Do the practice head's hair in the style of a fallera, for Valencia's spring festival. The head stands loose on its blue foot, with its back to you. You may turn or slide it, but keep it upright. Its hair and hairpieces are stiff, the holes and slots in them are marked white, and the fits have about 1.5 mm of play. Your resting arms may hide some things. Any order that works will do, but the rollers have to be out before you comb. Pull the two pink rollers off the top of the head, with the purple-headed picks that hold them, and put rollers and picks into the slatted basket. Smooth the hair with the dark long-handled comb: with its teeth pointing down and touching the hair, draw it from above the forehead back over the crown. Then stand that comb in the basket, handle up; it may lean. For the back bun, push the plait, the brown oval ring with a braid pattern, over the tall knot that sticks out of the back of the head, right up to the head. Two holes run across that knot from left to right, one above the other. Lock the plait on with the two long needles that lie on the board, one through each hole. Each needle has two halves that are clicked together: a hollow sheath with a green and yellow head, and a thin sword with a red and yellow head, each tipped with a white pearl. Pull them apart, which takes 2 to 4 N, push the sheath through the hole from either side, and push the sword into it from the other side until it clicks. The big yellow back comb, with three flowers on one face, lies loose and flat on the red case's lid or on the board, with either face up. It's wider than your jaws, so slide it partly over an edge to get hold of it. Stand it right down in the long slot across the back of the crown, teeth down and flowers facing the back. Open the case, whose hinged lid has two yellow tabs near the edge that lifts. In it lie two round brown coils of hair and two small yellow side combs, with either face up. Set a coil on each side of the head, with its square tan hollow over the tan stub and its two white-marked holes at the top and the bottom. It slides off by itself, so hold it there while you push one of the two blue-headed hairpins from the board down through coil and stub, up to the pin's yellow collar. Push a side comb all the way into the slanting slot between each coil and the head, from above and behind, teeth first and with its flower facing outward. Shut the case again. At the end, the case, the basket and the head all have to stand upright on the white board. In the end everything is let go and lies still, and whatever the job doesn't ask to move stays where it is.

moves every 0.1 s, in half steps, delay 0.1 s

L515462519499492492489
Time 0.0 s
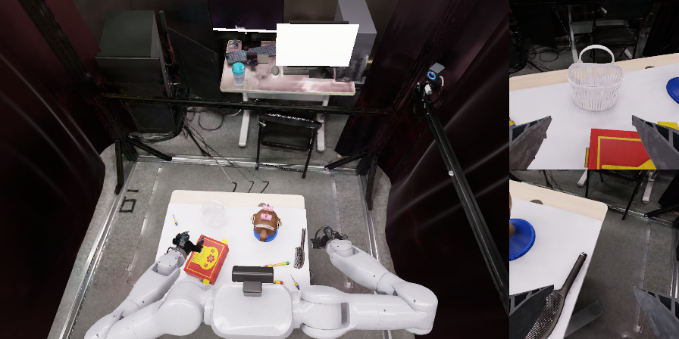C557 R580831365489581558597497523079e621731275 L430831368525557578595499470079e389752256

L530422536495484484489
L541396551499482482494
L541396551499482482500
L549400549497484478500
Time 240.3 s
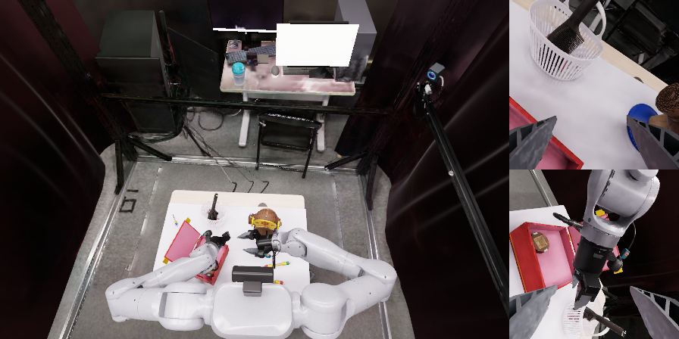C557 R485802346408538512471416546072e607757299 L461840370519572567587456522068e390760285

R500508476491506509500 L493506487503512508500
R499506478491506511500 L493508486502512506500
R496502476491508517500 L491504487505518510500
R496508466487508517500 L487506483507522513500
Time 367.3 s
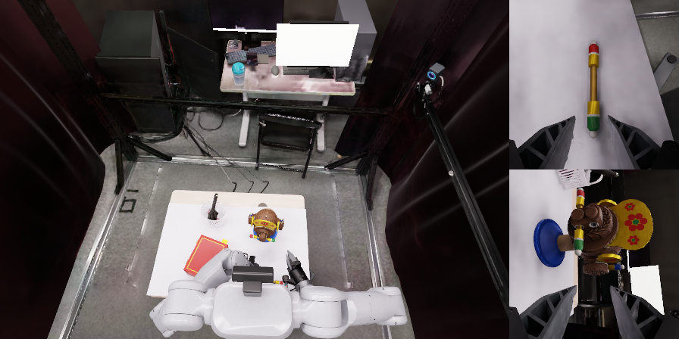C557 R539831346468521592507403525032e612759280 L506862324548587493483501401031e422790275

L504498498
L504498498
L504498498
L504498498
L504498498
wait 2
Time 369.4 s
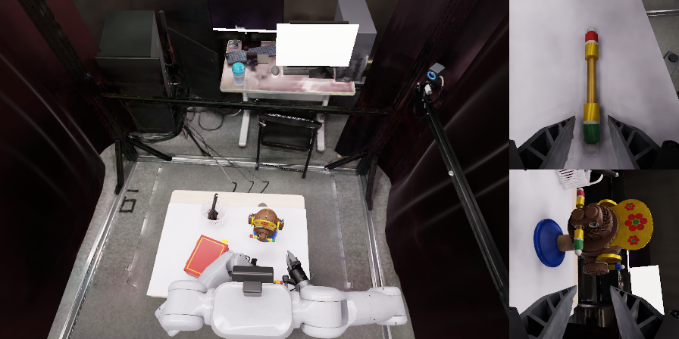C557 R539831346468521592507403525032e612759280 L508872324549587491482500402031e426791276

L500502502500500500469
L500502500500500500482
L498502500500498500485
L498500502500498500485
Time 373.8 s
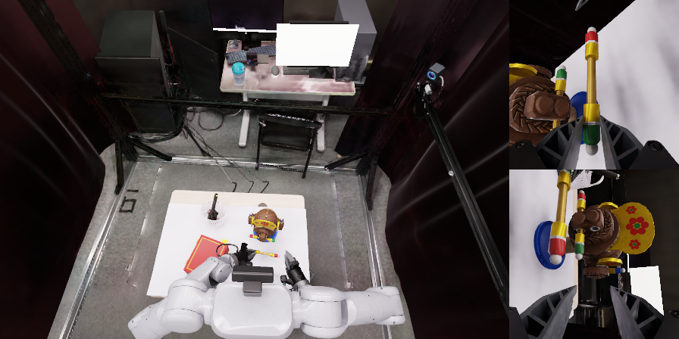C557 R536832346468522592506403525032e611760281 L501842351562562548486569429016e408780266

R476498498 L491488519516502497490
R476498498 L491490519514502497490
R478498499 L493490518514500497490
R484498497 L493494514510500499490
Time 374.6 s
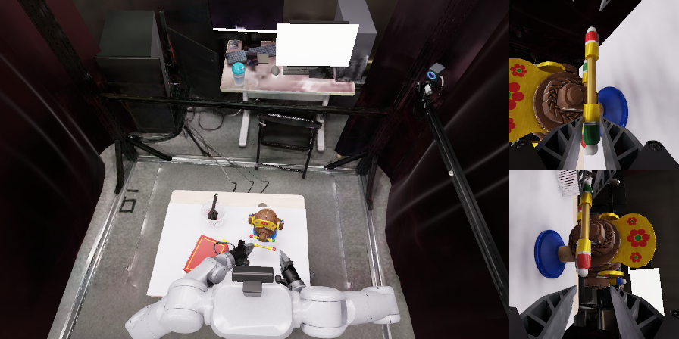C557 R530832346468522592507403525032e608764282 L499837357565549558488582444016e407779266

R486498499 L495496510508500499490
R486498497 L495496510508500501490
R488498497 L497496508506502500490
R488498499 L498496506506502498490
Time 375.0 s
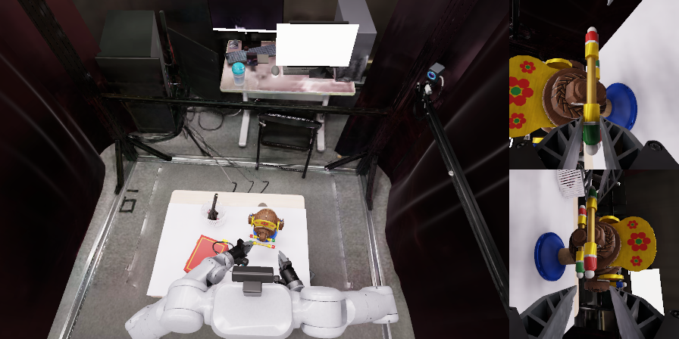C557 R529832346468522592507403525032e608765282 L498835359565545561489585449016e406779266

R490498499 L495496508
R490498499 L498500504
R488498499
R486498499
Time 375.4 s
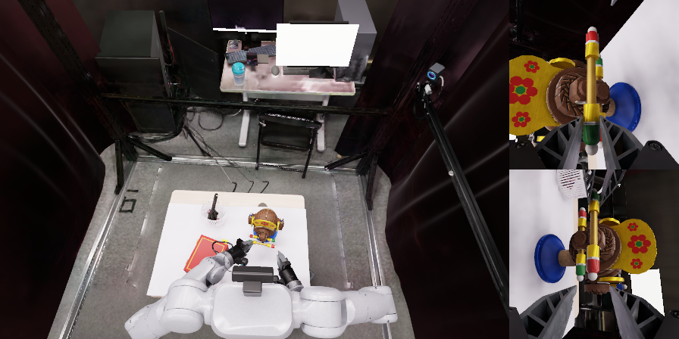C557 R527832346468522592507403525032e607766282 L498835360566543562489586451016e406779266

R486498499
R486498499
R486498499
R486498497
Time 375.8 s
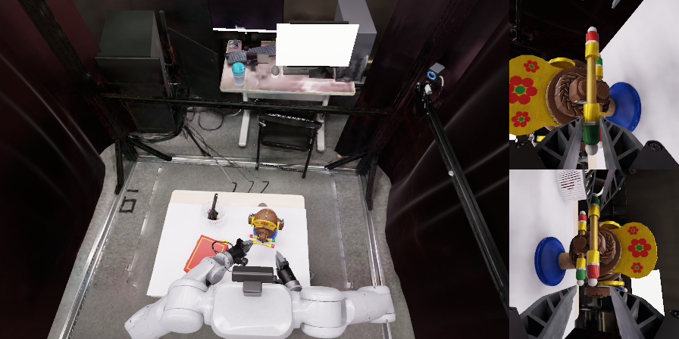C557 R526832346468522592507403525032e606767282 L498835360566543561489587451016e406779266

R486498497
R490498499
R494498500
R496498500
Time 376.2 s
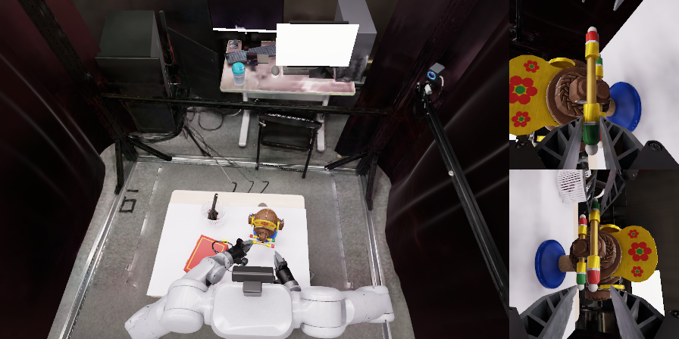C557 R524832345468522592507403525032e606768283 L498835360566543561489587451016e406779266

R496498500
R496498500
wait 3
R495502508
R495504516
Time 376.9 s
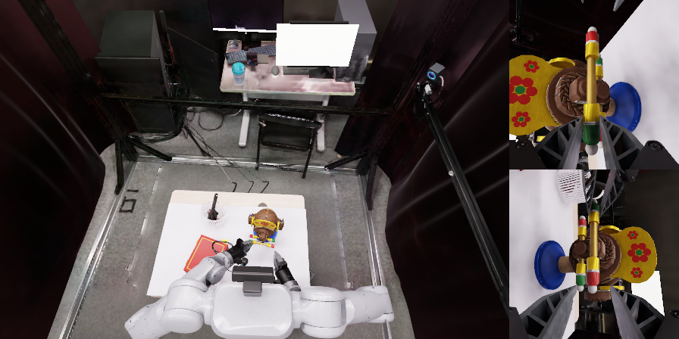C557 R523832345468522592507403525032e605768283 L498835360566543561489587451016e406779266

R495504522500502498500
R497502522
R495502520
R497502516
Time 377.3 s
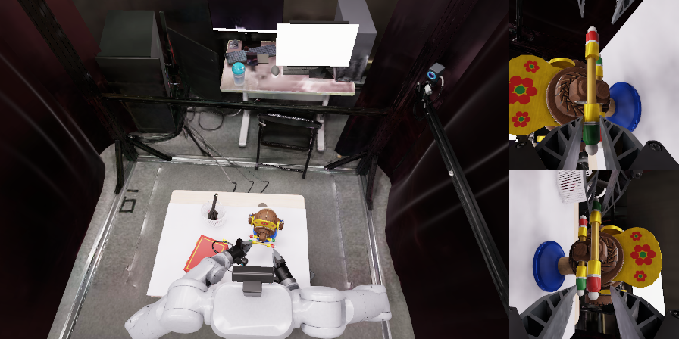C557 R522833348468522592506404526032e604769284 L498835360566543561489587451016e406779266

R497502514
R499502514
R499502514
R497502512
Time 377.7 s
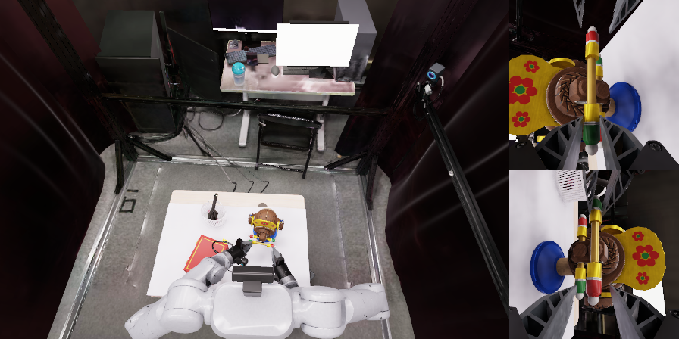C557 R521833351468522592506403525032e603770285 L498835360566543561489587451016e406779266

R497502512
R499502512
R499500510
R499500510
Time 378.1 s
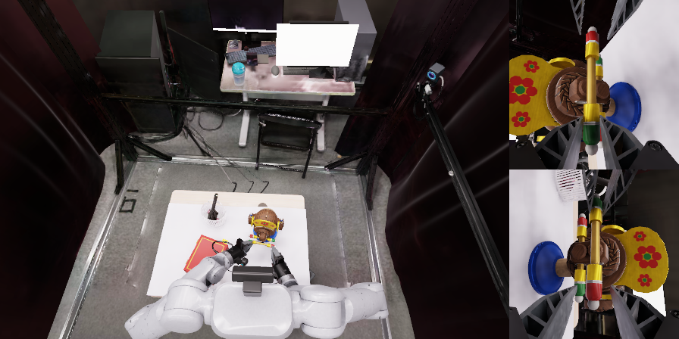C557 R521834352468522592506403525032e603770286 L498835360566543561489587451016e406779266

R499502512
R499502514
R497500512
R497500512
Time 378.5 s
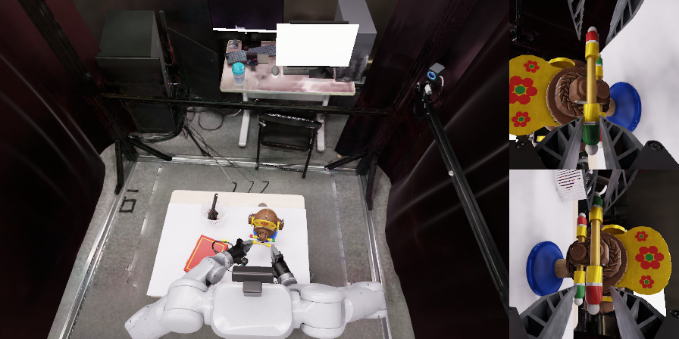C557 R520834354468522592506403525032e602771287 L498835360566543561489587451016e406779266

R499502512
R499502510
R500500506500500500468
R502500504500500500468
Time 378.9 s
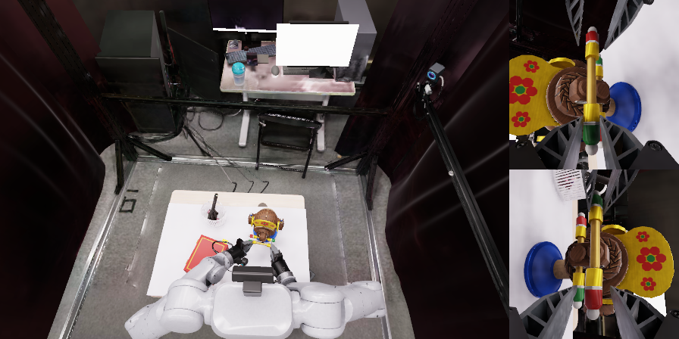C557 R520834355468522592506403525025e602771287 L498835360566543561489587451016e406779266

R502498504500502500482
R502498504500502500485
R502498504500500500485
R502500504500500500485
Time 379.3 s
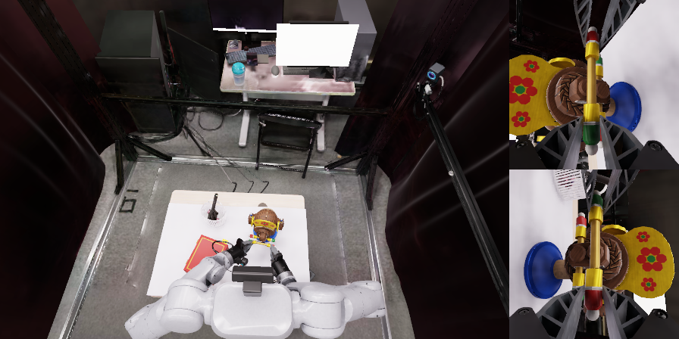C557 R520834355469522592506404526017e601771287 L498835360566543562489587451016e406779266

hold
R502498502
R502498502
R502498502
R502498502
R502498502
R502500502
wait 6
R508498499 L494500502
R516498497 L490500503
R526500494 L482500505
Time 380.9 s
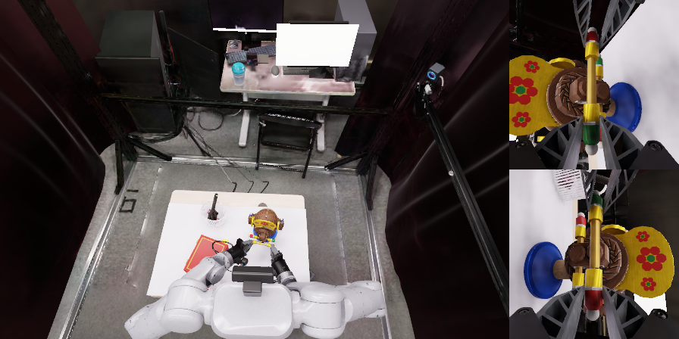C557 R520834355468522592506404526017e602771287 L498834360566543561489587451016e406779266

R533502492 L476504506
R527502492 L478504505
R527502490 L478502505
R529500490 L476502506
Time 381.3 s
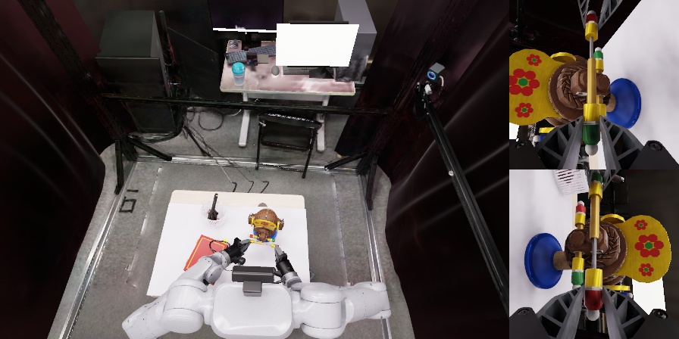C557 R526834355469522592506403525017e605768286 L494834361566543561489587451016e404777266

R527502490 L476504506
R524502498 L476504506
R526502502 L476502506
R528502506500498500490 L476502506
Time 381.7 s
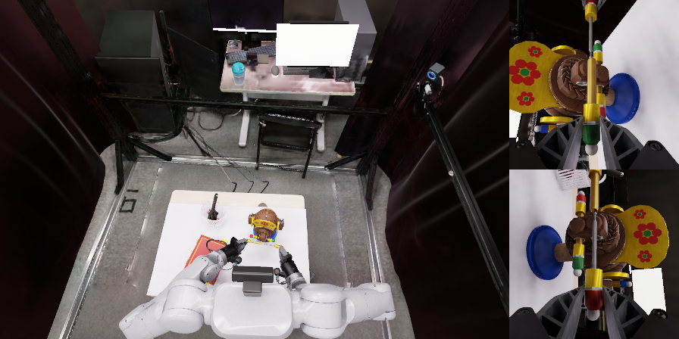C557 R531834354468522592506404526017e607765285 L491835362566543561489587451016e402775266

R525504512 L473502510
R523504518 L469502514
R521502517 L469502518
R515504519 L471502518
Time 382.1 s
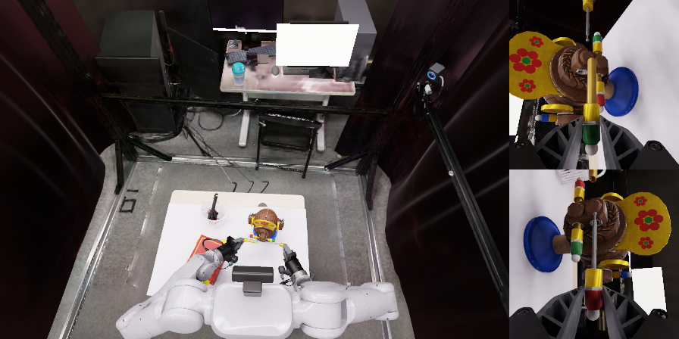C557 R536835357468522592506403525017e608763285 L486835363567543561489586451016e401774267

R509506521 L475500518
R503504520 L477498517
R501502518 L477498515502496500490
R499502510 L483498511
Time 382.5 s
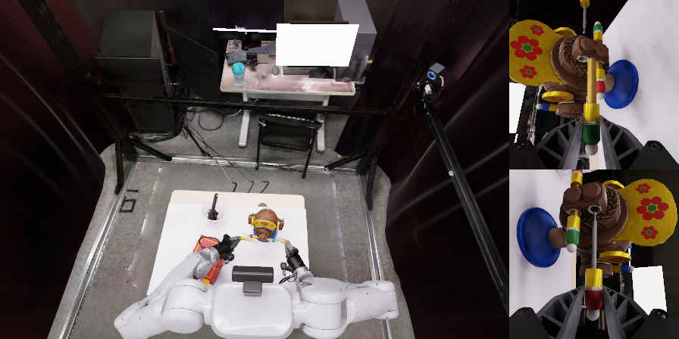C557 R538835361468522592506403525017e609762286 L482835366566543561489587451016e399773268

L487502511
R496502498 L487502513
R496502498 L487500517
R498502498 L489500517
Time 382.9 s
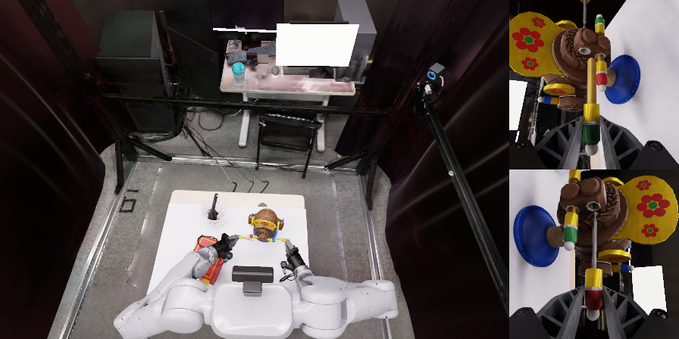C557 R538835362468522592506403525017e608762286 L480835367566543562490587451016e399772268

L489500515
L489500513
L491500509
L495500512
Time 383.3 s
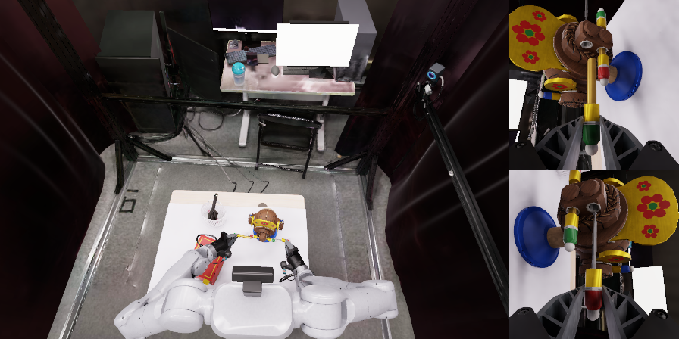C557 R538836362468522592506403525017e608763286 L479836369566543562489587451016e399773269

L497500514
L499500514
L499500512
L501502510
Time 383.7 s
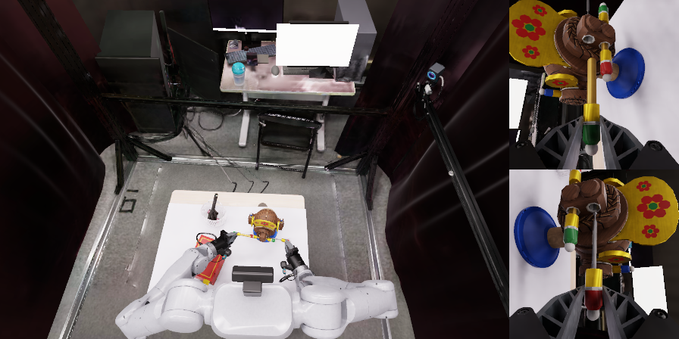C557 R538836362468522592506403525017e608763286 L479836371565543562489587452016e400773270

L501502510
L501502510
L499500512
L499502512
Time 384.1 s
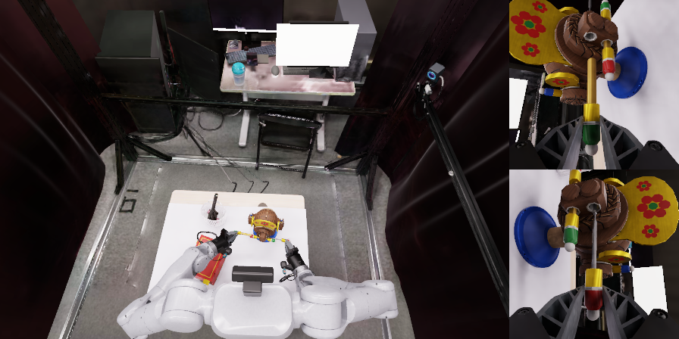C557 R538836362468522592506403525017e608763286 L479836373565543562489587451016e401774271

L499502510
L500500506
hold
hold
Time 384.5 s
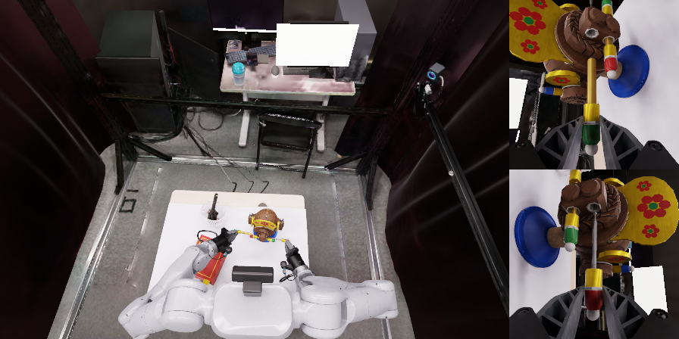C557 R538836362468522592506403525017e608763286 L479836374565543562489587451016e401775272

hold
R490500499
R482500501
R472500504
R468500506
R469498508
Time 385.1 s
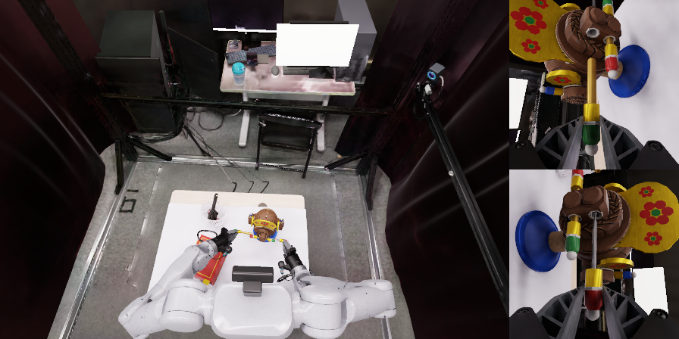C557 R534836362468523592506404526017e607764287 L479836374565543562490587451016e401775272

R473496508
R475496508
R475496508
R477496509
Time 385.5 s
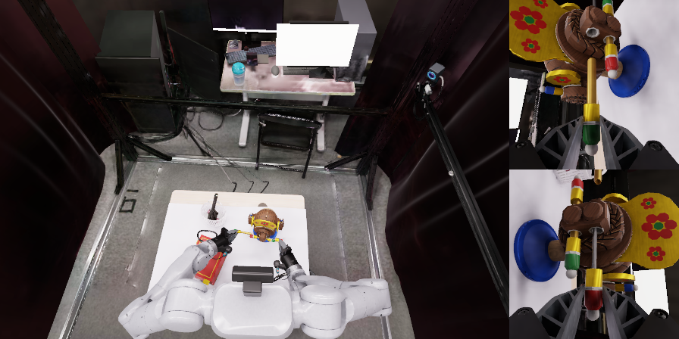C557 R530836363468523592506404526017e605767288 L479836374565543562490587451016e401775272

R482496507
R484496507
R484496507
R486496507
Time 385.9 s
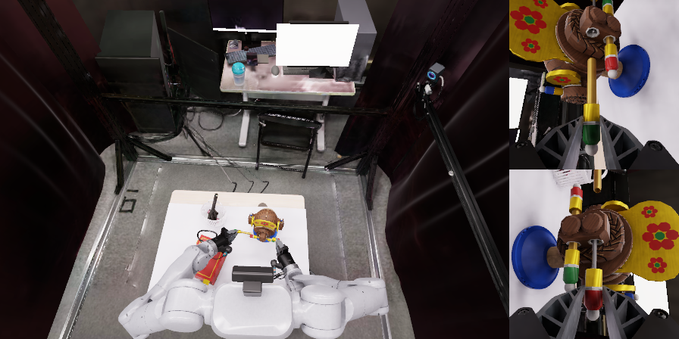C557 R526836364468523592506404526017e603768289 L479836374565543562490587451016e401775272

R486498505
R488498505
R488496505
R490496505
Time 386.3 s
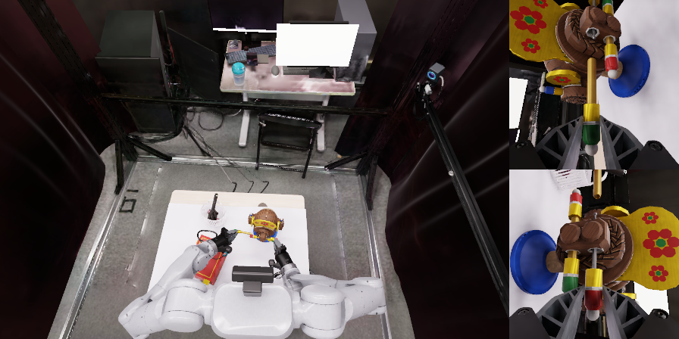C557 R524836364468523592506404526017e602769290 L479836374565543562490587451016e401775272

R488496505
R490496505
R490498505
R490498505
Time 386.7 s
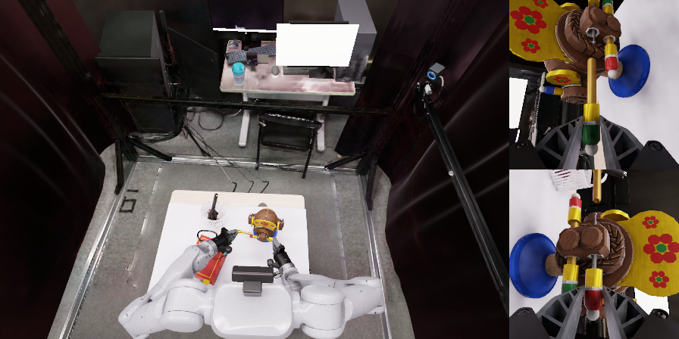C557 R522836364468523592506404526017e601770290 L479836374565543562490587451016e401775272

R488496505
R488496505
R488496505
R490496505
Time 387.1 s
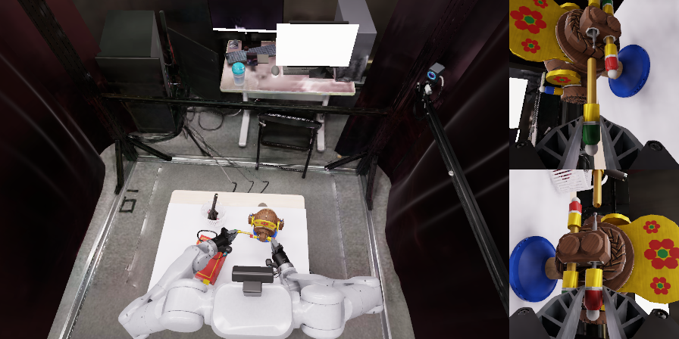C557 R521836365468523592506404526017e600771291 L479836374565543562490587451016e401775272

R492496505
R496498504
R498498504
R500496504
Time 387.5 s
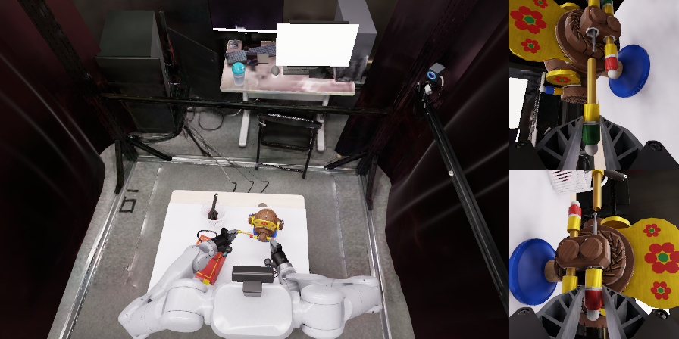C557 R519836365468523592506404526017e600772291 L479836374565543562490587451016e401775272

R498496504
R498496504
R498496504
R498496504
R498496504
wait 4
L504500496
L508498495498502500490
L513498493
L512498497
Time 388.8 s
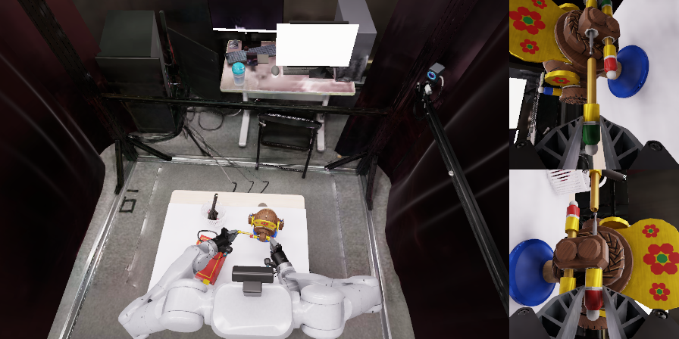C557 R519836365468522592506403526017e600772291 L480836374565544562489586451016e401775272

L512498497
L512498497
L514498497
L516498497
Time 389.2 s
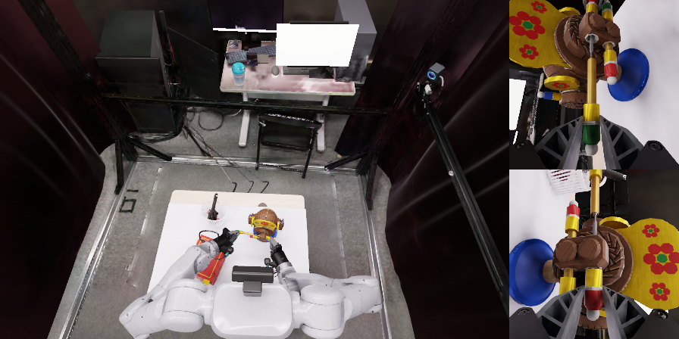C557 R519836365468522592506403525017e600772291 L481836373566544562489586450016e402776272

L516498495
L510498497
L510498497
L512500497
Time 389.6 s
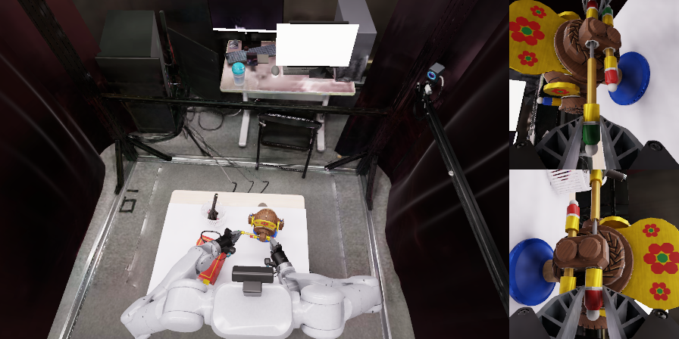C557 R519836365468522592506403525017e600772291 L483836373566544562489586450016e403776272

L516498497
L512498497
L512498497
L512498497
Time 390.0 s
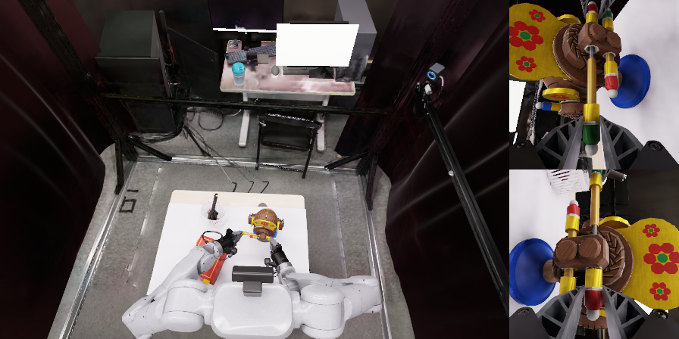C557 R519836365468522592506403525017e600772291 L486836372566544562489586450016e404777272

L514498497
L512498499
L512498497
L512498497502502498490
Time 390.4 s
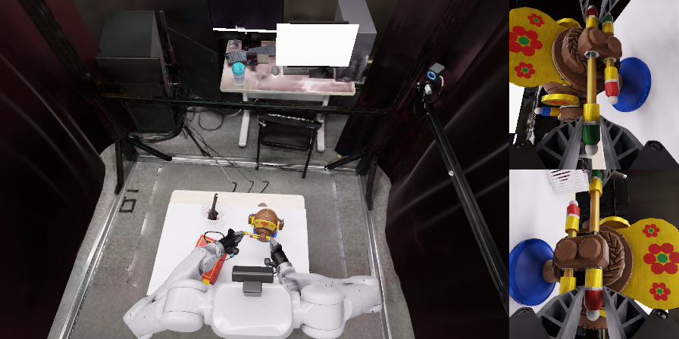C557 R519836365468522592506403525017e600772291 L487836372566544561489586450016e404778272

L514498497
L510500499
L510500499
L512500497
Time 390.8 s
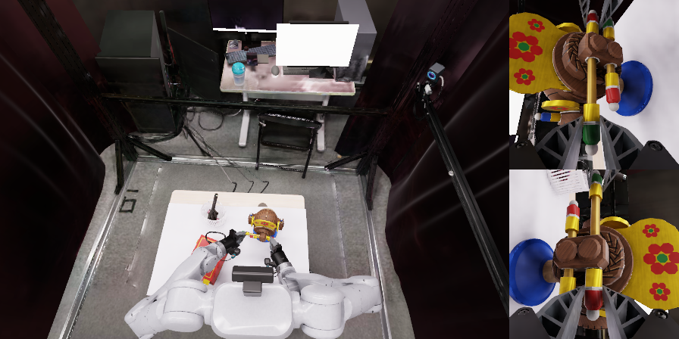C557 R519836365468522592506403525017e600772291 L489836372566543561490587451016e405779272

L514498495
L512498495
L514496493
L516496493
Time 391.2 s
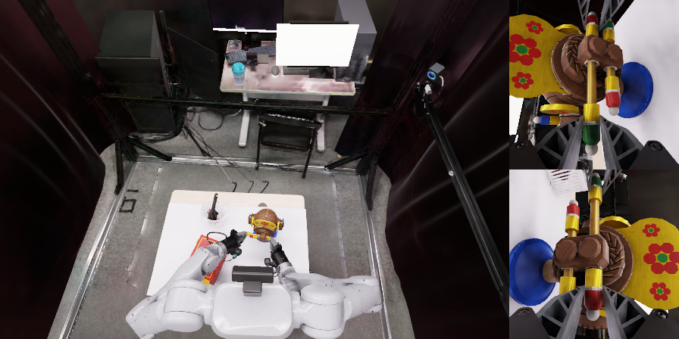C557 R519836365468522592506403525017e600772291 L491836372566543562490587451016e406779272

L518496493
L516496495
L516496495
L516496495
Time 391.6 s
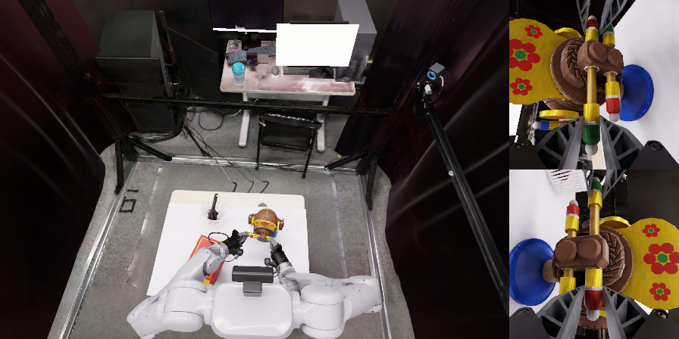C557 R519836365468522592506403525017e600772291 L492836371566543562490587451016e407780272

L518496493
L514496495
L516496495
L518496493
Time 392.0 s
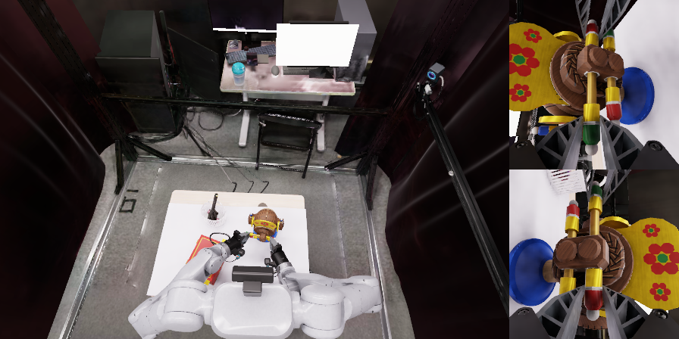C557 R519836365468522592506403526017e600772291 L494836371566543562490587451016e407781272

L518496493
L514496495
L514496495
L516496495500500500490
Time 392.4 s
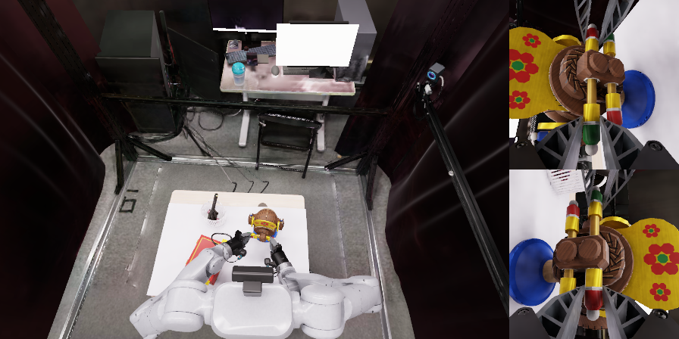C557 R519836365468522592506403526017e600772291 L496836370566543562490587451016e408781272

L518496493
L517494491
L517494491500504500490
L519494491500508498490
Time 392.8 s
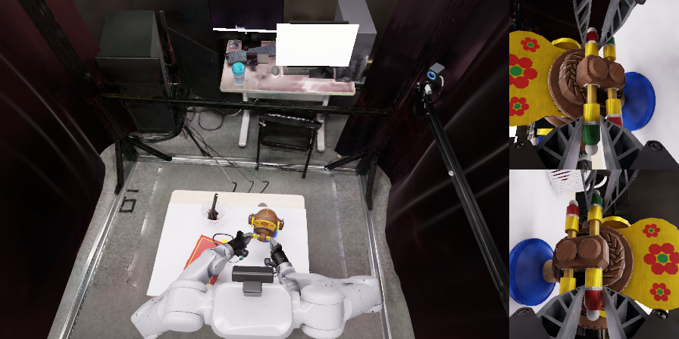C557 R519836365468522592506403526017e600772291 L498836370565544562489586451016e409782272

L519494491500508496490
L517496491500504496490
L515496491
L515494491
